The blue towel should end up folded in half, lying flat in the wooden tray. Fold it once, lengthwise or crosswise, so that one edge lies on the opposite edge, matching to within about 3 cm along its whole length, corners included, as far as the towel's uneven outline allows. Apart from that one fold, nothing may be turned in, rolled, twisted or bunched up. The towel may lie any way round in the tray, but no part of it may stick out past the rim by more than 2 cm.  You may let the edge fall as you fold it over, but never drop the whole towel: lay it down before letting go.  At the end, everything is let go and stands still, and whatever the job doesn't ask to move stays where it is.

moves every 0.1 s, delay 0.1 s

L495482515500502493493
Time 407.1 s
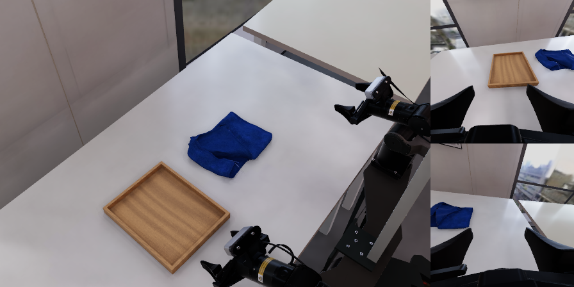C549 R594714481433528569569488572099 L499721363431546556566510574099

L491464529501503485492
L483454545501503482490
L479456555502503481493
L480472553501501484491
L482484547499500487494
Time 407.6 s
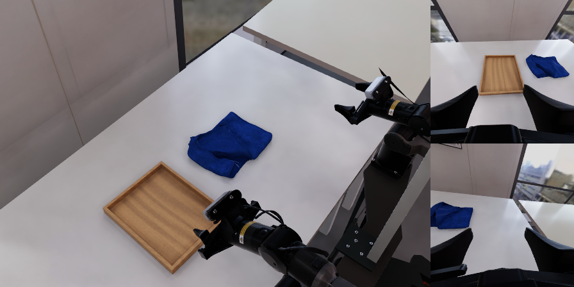C549 R594714481433528569569488572099 L494707377445560558571496571084

L484491543499500488500
L488494531499500492500
L490499531499501492494
L492503536498501491494
L491505542498501490500
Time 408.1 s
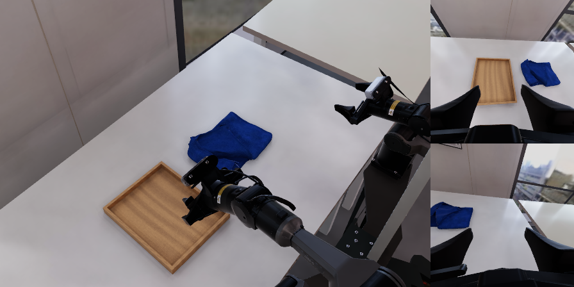C549 R594714481433528569569488572099 L487704393455568557570488570074

L493504533499500492500
L494509532498500492495
L494511535498500492495
L494514541498500491500
L496512532498499492500
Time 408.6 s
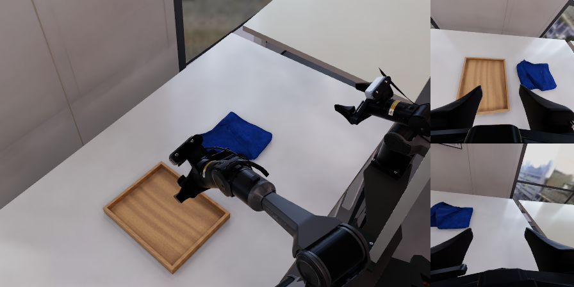C549 R594714481433528569569488572099 L484707407462575555570484570070

L498514532498499493495
L498518534498499492495
L498521538497500492500
L499517529497500494500
L501519529497499494500
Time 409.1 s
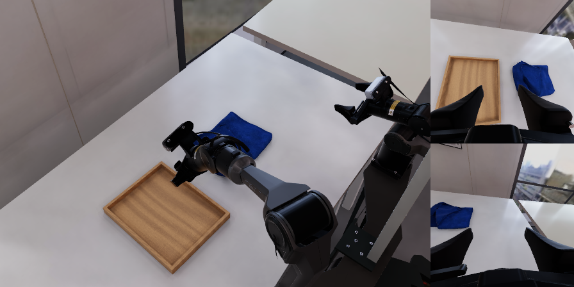C549 R594714481433528569569488572099 L482714421469580552568480571065

L503523531497499494500
L503527535497499493500
L502522526497500495500
L503523525497500495492
L505526528497500495492
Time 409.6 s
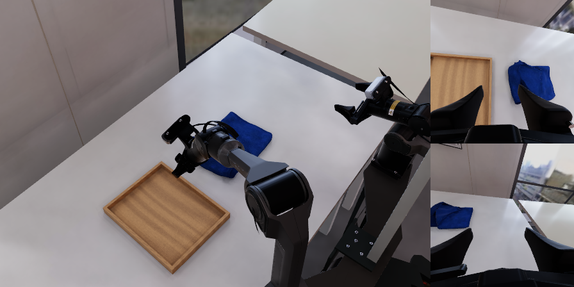C549 R594714481433528569569488572099 L482722432475584549566478572063

L507530530497499494500
L507525524497499495500
L506522520498499496500
L506520517498499496500
L506519515498499497500
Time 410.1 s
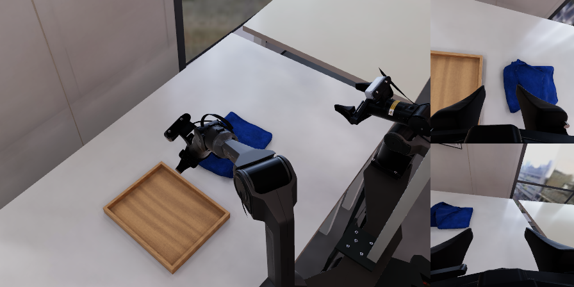C549 R594714481433528569569488572099 L484732442479587545565477573058

L506516513498499497500
L505513511
L504511509
L504510508499500498500
L503509508
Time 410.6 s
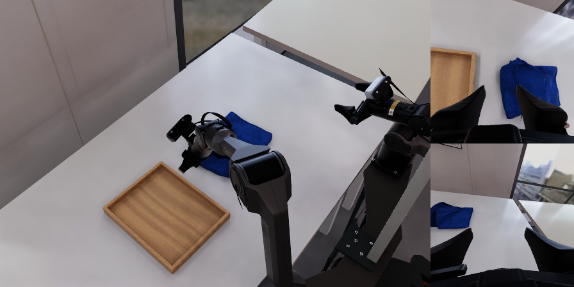C549 R594714481433528569569488572099 L485739446481588543563477574058

L503508508
L504509507499500498500
L504507507
L503505505
L503503503
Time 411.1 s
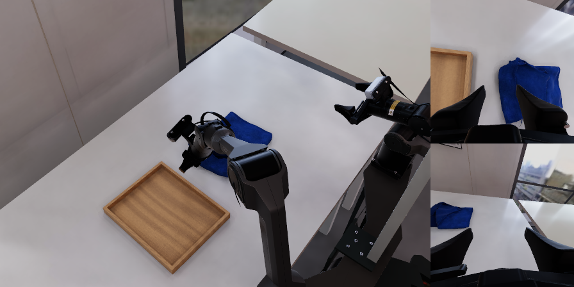C549 R594714481433528569569488572099 L485741448482588543563477574058

L504502502
L504502501
L504503501
L503502501
L501502501
L501500500
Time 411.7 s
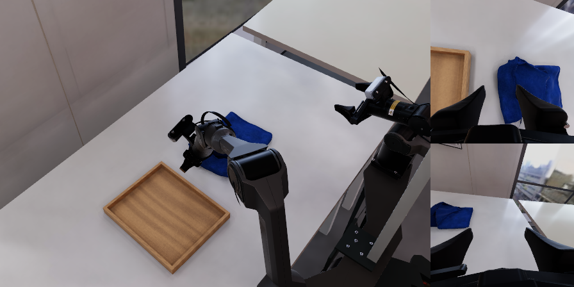C549 R594714481433528569569488572099 L486741449483589543563477574058

hold
hold
L503512501500500500493
L505523502500501500493
L504522503
L504523502
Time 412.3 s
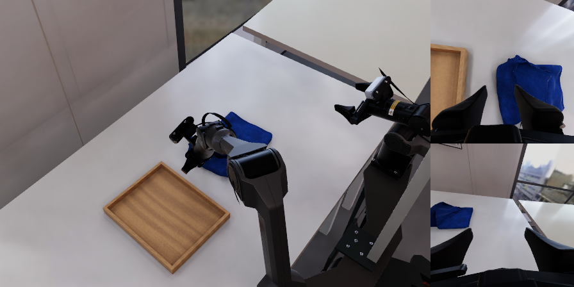C549 R594714481433528569569488572099 L487745450483589543563476574051

L504520502
L504519502
L503518501
L502512500
L501510499
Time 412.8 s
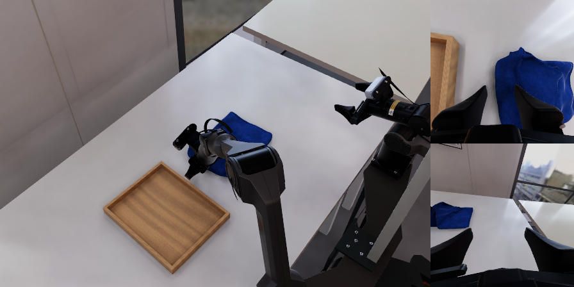C549 R594714481433528569569488572099 L489752451484589543563476574051

L501509499
L501511500
L501512499
L501511499
L501512497
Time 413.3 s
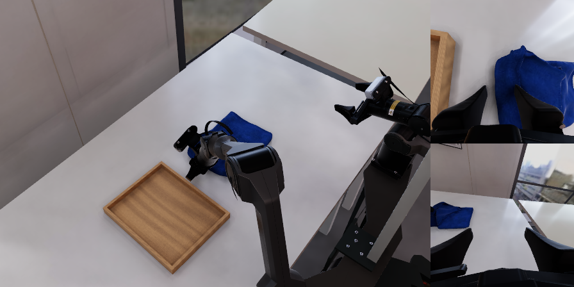C549 R594714481433528569569488572099 L489754452483588544562475574051

L501513496498501501478
L501513495497501501478
L500514493496501500460
L500514491496501500469
L501514491496502500484
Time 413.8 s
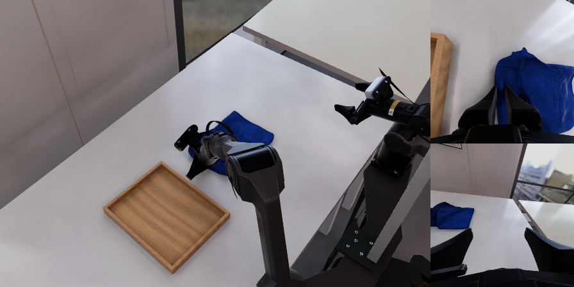C549 R594714481433528569569488572099 L489754453482587546562474574012

L501512492496502500491
L501512492496502500491
L501511492496501500491
L502510493497501500491
L502510493497501500491
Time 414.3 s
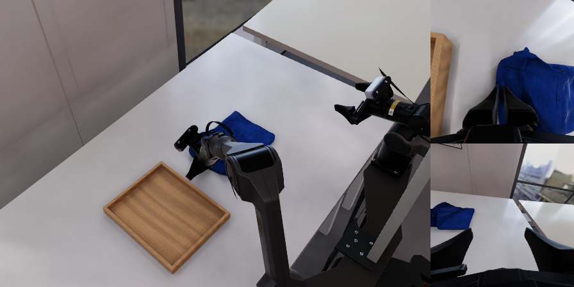C549 R594714481433528569569488572099 L489755453482587546563474573009

L501509493497500499491
L501508494497500499491
L502508494497501499491
L502508494497501499491
L502508494497501500491
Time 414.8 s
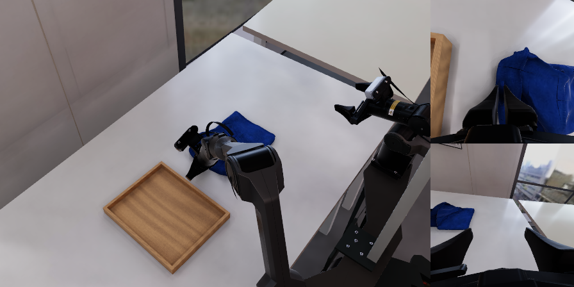C549 R594714481433528569569488572099 L489755453482587546564475573009

L502508494497500499491
L502507495
L502507495
L502507495
L502507495
L501507495
L502507495
L502507495
L498486491497500500491
L493465486496500502491
L490449480495500503491
L485433480498499505491
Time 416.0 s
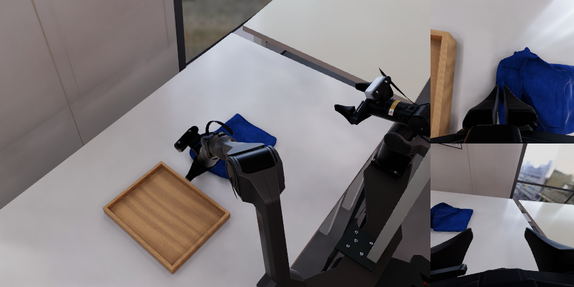C549 R594714481433528569569488572099 L489753446484591537565481574009

L480424482501499508491
L478422480503499509491
L477426473501498510491
L476429467500498511491
L475435463499498511491
